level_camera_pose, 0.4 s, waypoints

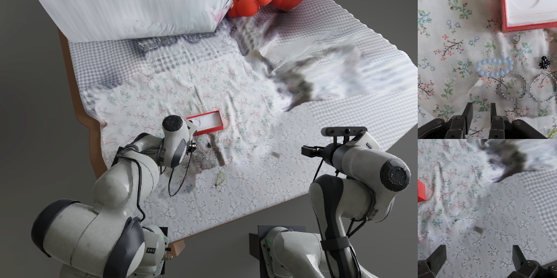R 406 797 262, 1 88 47, 100 -2 2, 88. L -101 1068 321, 4 100 0, 99 -4 14, 27. Camera 1190, 2 94 35, 100 -2 0
R602699316501588547600498502088 L475767330504600500599496514027

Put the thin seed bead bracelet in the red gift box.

L484781333507599492598495518027
